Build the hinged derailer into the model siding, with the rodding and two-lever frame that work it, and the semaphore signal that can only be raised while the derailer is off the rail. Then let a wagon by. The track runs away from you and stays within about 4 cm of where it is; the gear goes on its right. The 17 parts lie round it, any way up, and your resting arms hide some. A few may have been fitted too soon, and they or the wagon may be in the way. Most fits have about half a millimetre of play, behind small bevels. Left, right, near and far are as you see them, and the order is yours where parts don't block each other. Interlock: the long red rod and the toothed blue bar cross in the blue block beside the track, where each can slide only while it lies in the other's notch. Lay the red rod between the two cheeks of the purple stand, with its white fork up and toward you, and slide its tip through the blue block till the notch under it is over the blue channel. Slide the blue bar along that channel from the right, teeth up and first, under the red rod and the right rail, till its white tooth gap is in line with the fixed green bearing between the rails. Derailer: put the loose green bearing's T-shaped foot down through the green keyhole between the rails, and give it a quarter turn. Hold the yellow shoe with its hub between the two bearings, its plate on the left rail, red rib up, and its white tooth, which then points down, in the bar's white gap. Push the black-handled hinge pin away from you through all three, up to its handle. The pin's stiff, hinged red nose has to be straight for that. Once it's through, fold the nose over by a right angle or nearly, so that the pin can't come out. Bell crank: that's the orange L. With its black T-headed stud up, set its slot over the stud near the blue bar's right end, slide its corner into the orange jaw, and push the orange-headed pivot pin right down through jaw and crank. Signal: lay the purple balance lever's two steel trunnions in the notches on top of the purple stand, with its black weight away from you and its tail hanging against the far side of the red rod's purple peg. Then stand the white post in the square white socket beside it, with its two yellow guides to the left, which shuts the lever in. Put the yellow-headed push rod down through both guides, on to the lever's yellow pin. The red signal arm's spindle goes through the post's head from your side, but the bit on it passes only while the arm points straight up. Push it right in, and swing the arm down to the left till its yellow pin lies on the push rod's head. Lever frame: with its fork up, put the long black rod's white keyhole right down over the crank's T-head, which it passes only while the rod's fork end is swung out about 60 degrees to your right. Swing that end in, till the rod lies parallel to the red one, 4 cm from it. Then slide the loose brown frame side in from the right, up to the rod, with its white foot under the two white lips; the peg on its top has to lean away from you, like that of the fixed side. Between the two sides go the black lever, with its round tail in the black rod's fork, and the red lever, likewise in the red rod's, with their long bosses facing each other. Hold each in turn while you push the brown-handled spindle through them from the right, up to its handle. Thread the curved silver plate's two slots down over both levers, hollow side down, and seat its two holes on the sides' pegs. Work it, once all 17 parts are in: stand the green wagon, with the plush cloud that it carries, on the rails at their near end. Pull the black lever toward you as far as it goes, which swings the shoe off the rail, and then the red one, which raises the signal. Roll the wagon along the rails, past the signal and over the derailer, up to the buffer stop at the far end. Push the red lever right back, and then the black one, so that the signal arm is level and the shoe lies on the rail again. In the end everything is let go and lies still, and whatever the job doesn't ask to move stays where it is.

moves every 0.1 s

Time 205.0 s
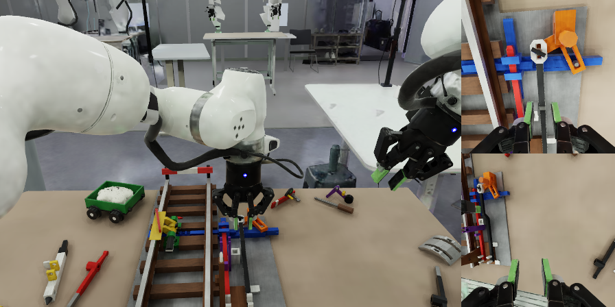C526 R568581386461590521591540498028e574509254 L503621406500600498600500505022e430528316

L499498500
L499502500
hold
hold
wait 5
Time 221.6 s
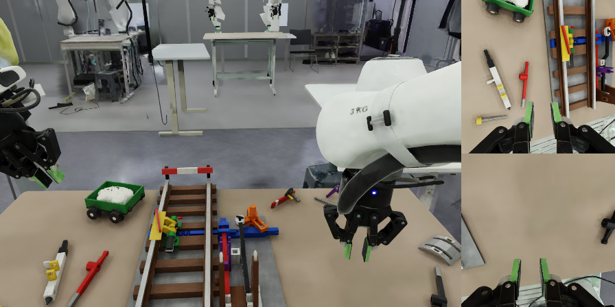C526 R556610369498600498598501482023e574508258 L413581389539590520592460499022e364508259

R532511503500504500500
R532511502500504500500
R532510502499504500500
R532510503499504500500
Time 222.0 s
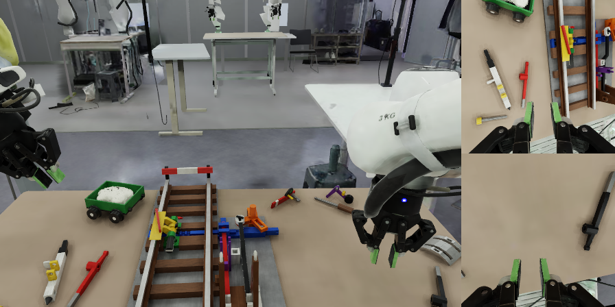C526 R569614370497600497597502475023e575508259 L413581389539590520592460499022e364508259

R533511503499504499500
R533511503500504499500
R532511502500503500500
R532511503499503500500
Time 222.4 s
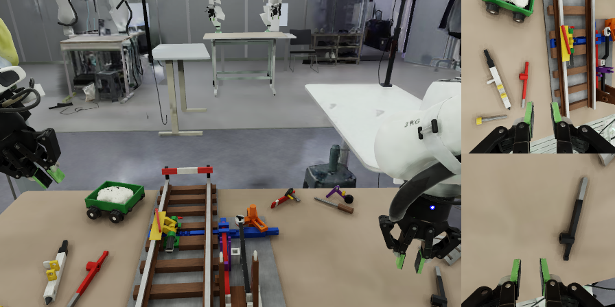C526 R583619371497600497595502470023e576507263 L413581389539590520592460499022e364508259

R532510503499504500500
R518506503
R516505502500502500500
R516505501
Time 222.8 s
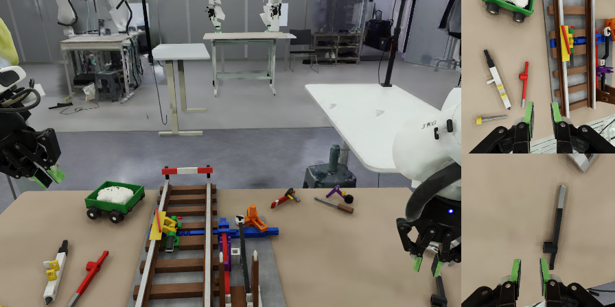C526 R591622372497600497594502466023e578506267 L413581389539590520592460499022e364508259

R521507501499502500500
R513505502
R509503502500501499500
R509502501500502499500
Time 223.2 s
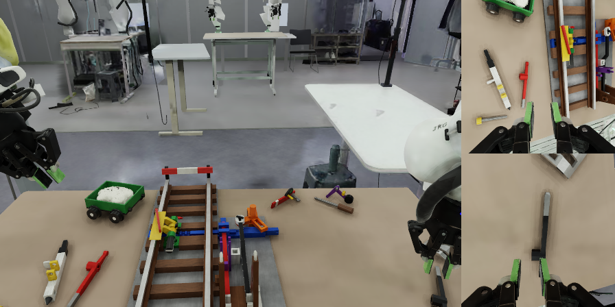C526 R597623372497600496593502463023e579506269 L413581389539590520592460499022e364508259

R511503500
R509503501
R508503502
R508502501499501500500
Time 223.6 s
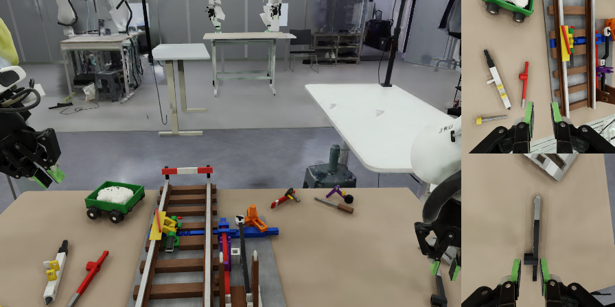C526 R600625372497600496593502462023e580505271 L413581389539590520592460499022e364508259

R508502501
R506502501
R503501501
hold
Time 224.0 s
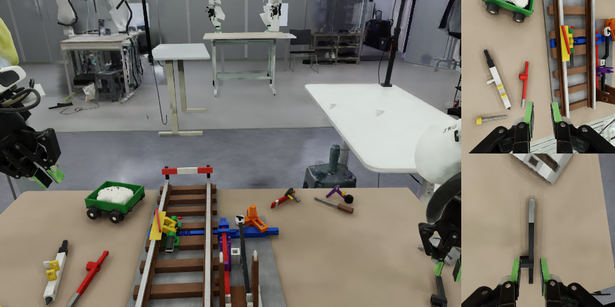C526 R602625373497600496592501462023e581505272 L413581389539590520592460499022e364508259

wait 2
R501509500500501499500
R501516500
R501518500499501498500
R500513500
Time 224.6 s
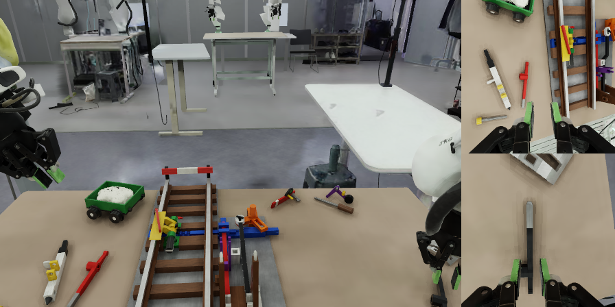C526 R602631372498600495592500460023e582505275 L413581389539590520592460499022e364508259

R500509501
R500509500
R501509499
R500506500
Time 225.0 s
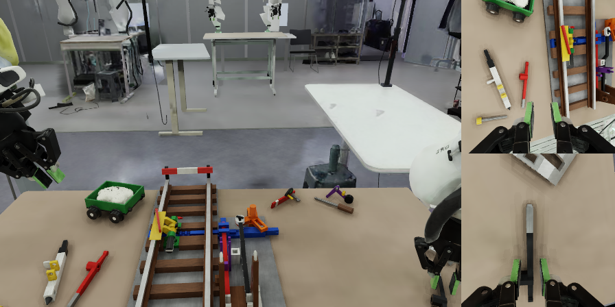C526 R602634372498600495592500460023e584505278 L413581389539590520592460499022e364508259

R499505500
R500507500
R500508499
R500505500
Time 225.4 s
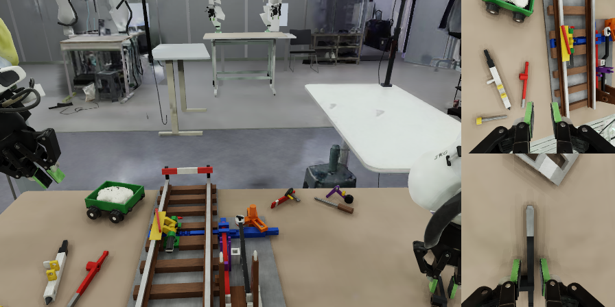C526 R602637372498600495592500460023e584505279 L413581389539590520592460499022e364508259

hold
R500499500500500500477
R500499500500500500477
R500499500500500500480
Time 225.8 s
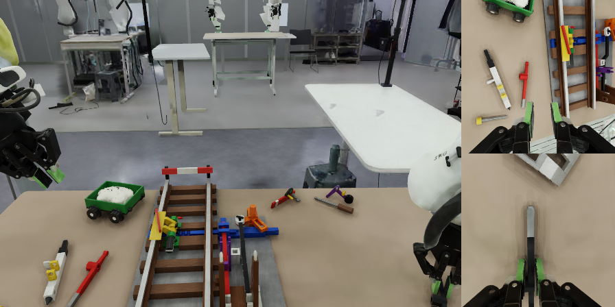C526 R602637372498600495592500460010e584505279 L413581389539590520592460499022e364508259

R500500499500500500489
R500500499500500500492
R500500499500500500492
R500500499500500500492
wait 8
R497485501501499500492 L510496503500504496500
R494470501501498500492 L520492505500507493500
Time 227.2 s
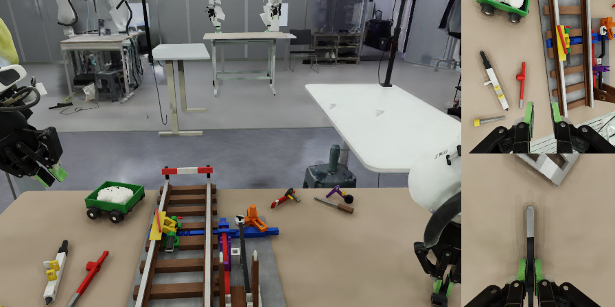C526 R601634373498600496592500461008e583505278 L416579389543588519590457496022e363508261

R493472501 L516493504499505494500
R484483502502495502492 L518493505499506495500
R476491506504491504492 L524489505500509492500
R468486507505490504492 L531488508499510489500
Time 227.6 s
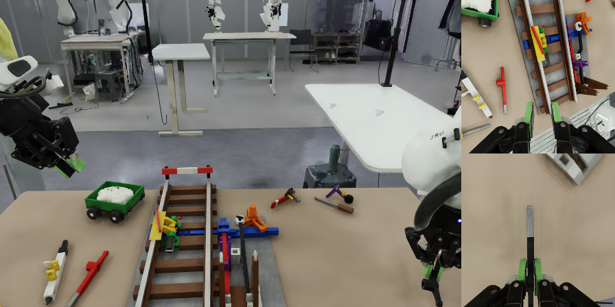C526 R593626374496600499595504471008e580505270 L425576392554583513584448486022e363507267

R467482506505490503492 L530489508499509490500
R469485505505490503492 L528488507500509490500
R470486506505491504492 L529486507501509489500
R470486506505491503492 L529488508501509489500
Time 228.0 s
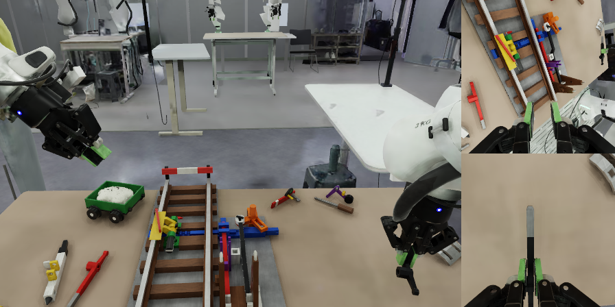C526 R580619376491599506598510486008e579506264 L438571395567574505573436475022e365506276

R469485506505490503492 L529488508501509489500
R468485507506490503492 L530487508501508489500
R469485507506491503492 L529487508502508488500
R469485506506491502492 L528488507502508488500
